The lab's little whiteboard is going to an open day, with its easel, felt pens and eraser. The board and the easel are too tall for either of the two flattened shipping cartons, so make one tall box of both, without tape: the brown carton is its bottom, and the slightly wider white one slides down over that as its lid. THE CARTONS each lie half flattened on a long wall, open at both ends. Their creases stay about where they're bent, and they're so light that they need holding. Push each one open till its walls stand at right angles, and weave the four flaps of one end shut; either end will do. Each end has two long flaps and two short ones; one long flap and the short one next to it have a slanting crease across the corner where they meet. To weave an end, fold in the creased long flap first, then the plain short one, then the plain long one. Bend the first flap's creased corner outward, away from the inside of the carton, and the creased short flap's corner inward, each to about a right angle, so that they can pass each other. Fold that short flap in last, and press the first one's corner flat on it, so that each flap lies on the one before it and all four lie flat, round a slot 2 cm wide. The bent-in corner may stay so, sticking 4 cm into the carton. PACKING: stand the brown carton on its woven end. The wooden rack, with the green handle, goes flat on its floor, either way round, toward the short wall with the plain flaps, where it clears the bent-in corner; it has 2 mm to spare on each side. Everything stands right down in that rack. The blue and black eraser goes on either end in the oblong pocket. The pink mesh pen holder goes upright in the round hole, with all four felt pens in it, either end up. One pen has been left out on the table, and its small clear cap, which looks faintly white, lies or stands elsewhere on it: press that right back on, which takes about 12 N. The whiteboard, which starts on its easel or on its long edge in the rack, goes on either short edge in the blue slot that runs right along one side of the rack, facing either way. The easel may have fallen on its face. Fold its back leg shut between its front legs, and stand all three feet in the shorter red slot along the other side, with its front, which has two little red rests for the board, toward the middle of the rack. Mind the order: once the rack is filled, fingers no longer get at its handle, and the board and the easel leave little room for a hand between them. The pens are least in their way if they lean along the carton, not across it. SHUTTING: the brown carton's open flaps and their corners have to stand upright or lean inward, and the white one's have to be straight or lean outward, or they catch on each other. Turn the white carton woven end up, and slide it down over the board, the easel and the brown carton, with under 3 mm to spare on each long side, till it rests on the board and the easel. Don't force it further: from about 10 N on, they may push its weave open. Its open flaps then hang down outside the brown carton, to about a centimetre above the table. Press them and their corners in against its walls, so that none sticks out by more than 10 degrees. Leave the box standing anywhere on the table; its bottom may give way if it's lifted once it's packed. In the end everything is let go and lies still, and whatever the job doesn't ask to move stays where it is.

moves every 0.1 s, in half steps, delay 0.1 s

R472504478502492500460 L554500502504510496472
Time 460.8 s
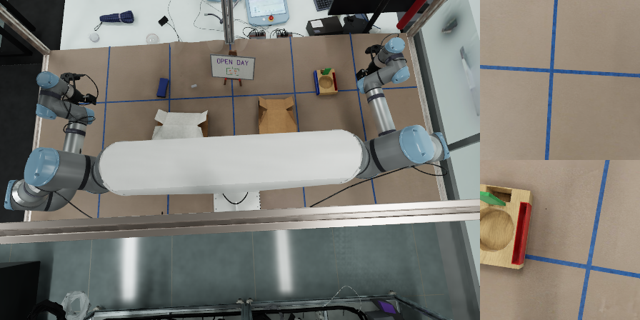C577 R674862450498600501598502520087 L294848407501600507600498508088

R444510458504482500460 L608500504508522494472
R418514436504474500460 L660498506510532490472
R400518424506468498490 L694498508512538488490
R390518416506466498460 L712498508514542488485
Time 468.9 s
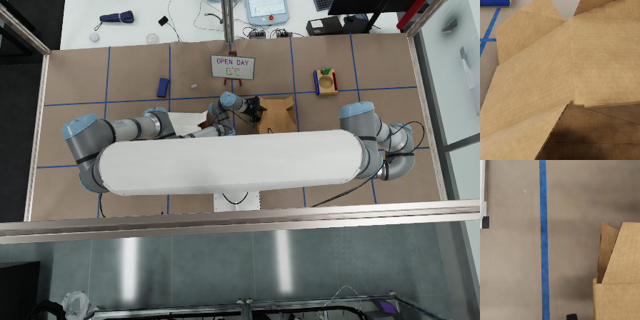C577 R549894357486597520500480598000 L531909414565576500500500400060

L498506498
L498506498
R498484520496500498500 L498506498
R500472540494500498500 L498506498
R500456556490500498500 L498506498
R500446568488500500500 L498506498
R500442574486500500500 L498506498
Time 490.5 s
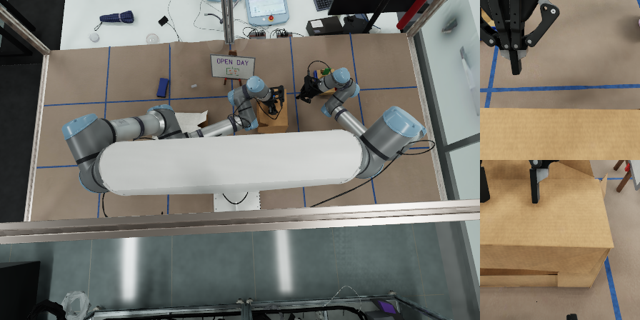C577 R586885431443582499499500600000 L550876413544590500500500400060

R544504478 L498504498
R524502488 L498504498
R512500494 L498504498
R506500498 L498504498
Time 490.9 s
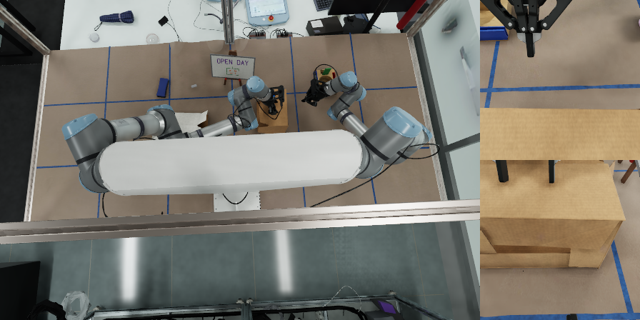C577 R591885428443582499499500600000 L550876413544590500500500400060

R504500498 L498504498
L498504498
L498504498
L498504498
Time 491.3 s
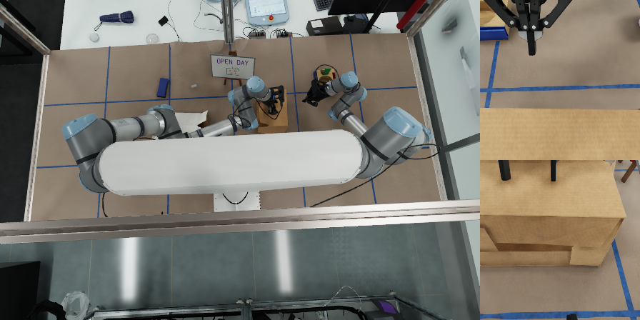C577 R591885428443582500499500600000 L550876413544590500500500400060

L498504498
L498504498
R488480474500524500540 L484468504498498502480
R478462446498548500540 L470432510498498504480
R468448420498572500540 L424412526498494508480
R462436402498588500540 L380402544498492510490
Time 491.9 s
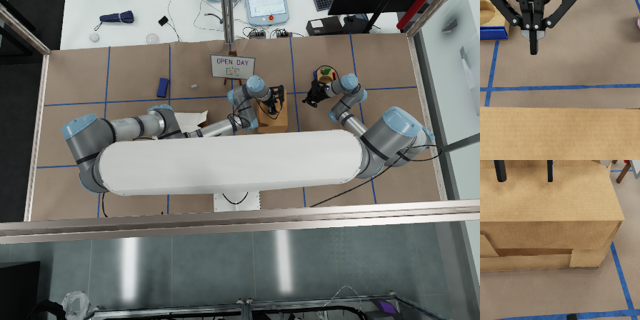C577 R590883425443582506510500599009 L548872413543590499500499400049

R460432392498596500531 L344408554498490514491
R460432388498598500516 L320414560498488516500
R460440386498600502500 L306426564498488518500
R460448386500600502500 L298434566498488518500
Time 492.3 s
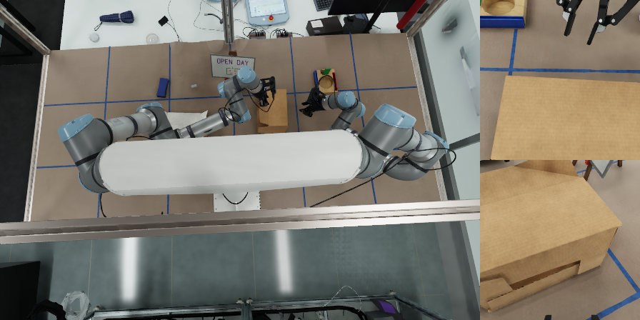C577 R585875412450582527548500588040 L530861420537593500505498400040

R462460386500600502500 L294450568498486518500
R462470386500600500500 L290462570498486518500
R464480384500600500500 L288474570498486520500
R464486384500600500500 L286484570496486520500
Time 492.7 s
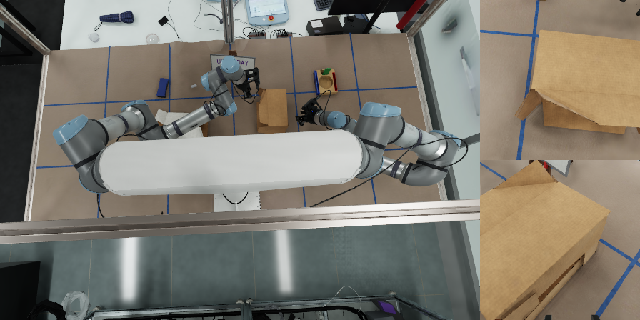C577 R580872398465583545580501560040 L506856428530595501510498401040

R464490382500600500500 L286490570496486520500
R464492382502600500500 L286494570496486520500
R462492382502600500500 L286498570496486520500
R462494382502598500500 L286498570498486518500
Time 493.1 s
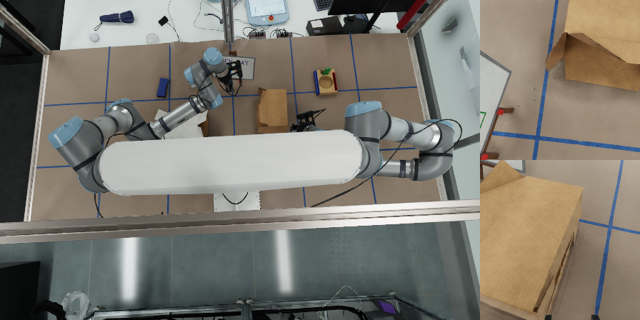C577 R576871384488583554598501522040 L481855436522598501516497401040

R460496380502598500500 L288510570498486518500
R462498380502598500500 L288520570498486518500
R462508380502598500500 L296546568498486518500
R462516380502600500500 L302568564498486518500
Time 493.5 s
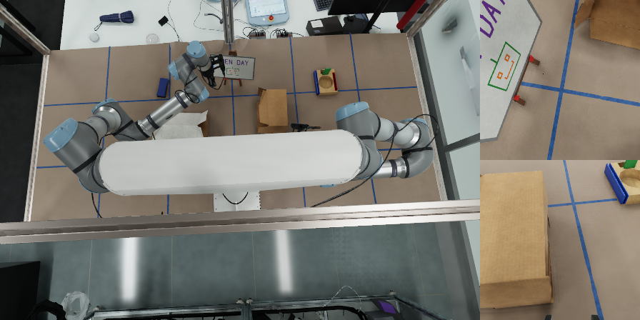C577 R570872370510583554598500480040 L456856445514599501522498402040

R462532380502600500500 L314598560498488518500
R462546378502600500500 L324622556498488516500
R462564378500600498500 L334638554498490516500
R460576376500600498500 L340648552498490514500
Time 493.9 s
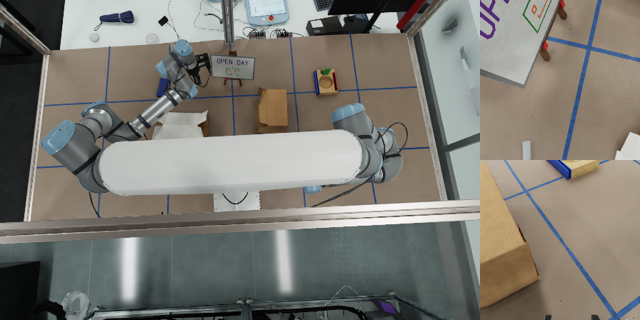C577 R566876356531583546582501442040 L434868452507600501527499404040

R458584376500602498500 L342654550498490514500
R458590374500602498500 L344656550498490514500
R466570404500578498500 L380620538498492510500
R476548436500554498500 L416582526498494508500
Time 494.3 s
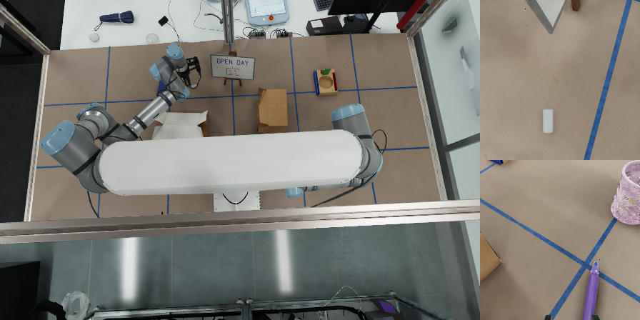C577 R561886341547583529552500414040 L417887457502600500531499405040

R486526464500530498500 L450548514
R494514482500514500500 L472524508
R498506492500506500500 L484510504
R498504496 L490504504
